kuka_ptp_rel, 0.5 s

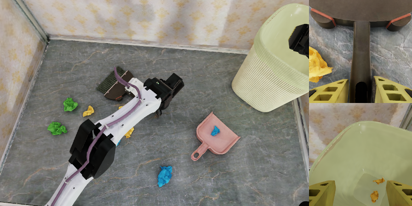R joints -5 110 126 -49 4 3, 527 -364 358, 83 -14 -54, -18 -98 -2, 52. L joints -32 148 130 -70 -34 -93, 460 85 15, 34 43 -83, 85 -52 8, 23. Camera 142 -1 757, 39 4 -92, 9 -100 0

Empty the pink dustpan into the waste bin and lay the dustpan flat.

R: PTP_REL {A1 6.87, A2 -9.48, A3 -12.92, A4 1.45, A5 7.66, A6 7.76}
R: GRIP(53.2)
L: PTP_REL {A1 0.05, A2 0.24, A3 0.91, A4 -0.97, A5 0.23, A6 0.04}
L: GRIP(0.0)
